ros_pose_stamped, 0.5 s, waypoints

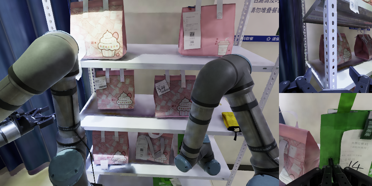R 483 -147 167, 85 34 -40, 37 -93 0, 1. L 250 534 517, 91 -42 0, -42 -91 0, 88. Camera -349 10 966, 87 14 -47, 16 -99 0
right_pose: {position: {x: 0.4833, y: -0.1469, z: 0.1669}, orientation: {x: -0.823, y: -0.157, z: -0.536, w: 0.103}}
right_gripper: {position: 0.0005}
left_pose: {position: {x: 0.2497, y: 0.5340, z: 0.5167}, orientation: {x: 0.690, y: -0.153, z: 0.690, w: 0.154}}
left_gripper: {position: 0.0876}

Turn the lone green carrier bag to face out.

right_pose: {position: {x: 0.4872, y: -0.1414, z: 0.1661}, orientation: {x: -0.826, y: -0.155, z: -0.532, w: 0.101}}
right_gripper: {position: 0.0001}
left_pose: {position: {x: 0.2492, y: 0.5342, z: 0.5164}, orientation: {x: 0.690, y: -0.154, z: 0.690, w: 0.154}}
